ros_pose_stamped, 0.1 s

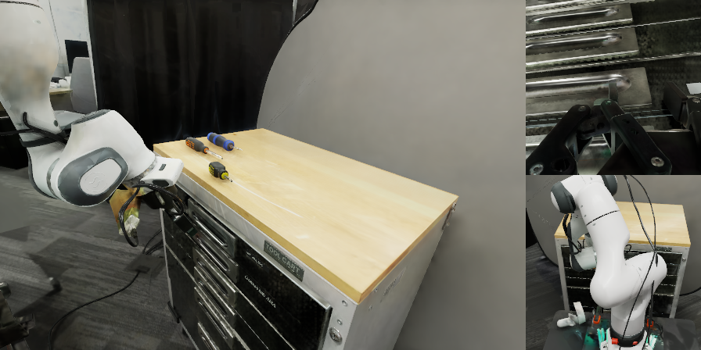R 564 168 -149, 48 -6 -88, 11 99 0, 51. Camera 320 -367 265, 62 67 -41, 75 -65 7
pose: {position: {x: 0.5643, y: 0.1682, z: -0.1486}, orientation: {x: 0.055, y: 0.967, z: -0.016, w: 0.249}}
gripper: {position: 0.0507}

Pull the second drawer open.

pose: {position: {x: 0.5776, y: 0.1509, z: -0.1487}, orientation: {x: 0.054, y: 0.967, z: -0.017, w: 0.248}}
gripper: {position: 0.0505}
